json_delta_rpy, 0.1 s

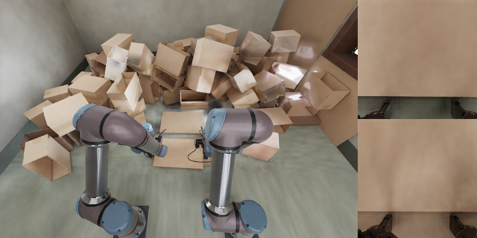R 460 -171 0, 0 0 -100, 100 -7 0, 87. L 488 235 -4, 0 0 -100, -100 7 0, 88. Camera -100 6 1046, 66 2 -75, -1 -100 -3

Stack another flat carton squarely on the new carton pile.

{}
